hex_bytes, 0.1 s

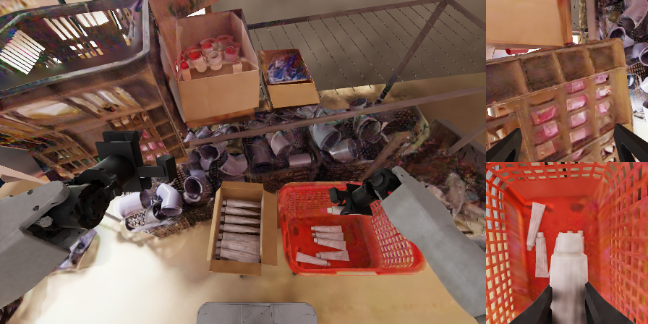R 343 791 290, -29 96 -5, 0 6 100, 24. L -220 435 294, 7 56 82, 4 82 -57, 78. Base. Head 0 58. Camera 1421, 0 85 52, 100 0 0

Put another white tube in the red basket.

77780094B8177F080DE29800800800800800800228800800800800800
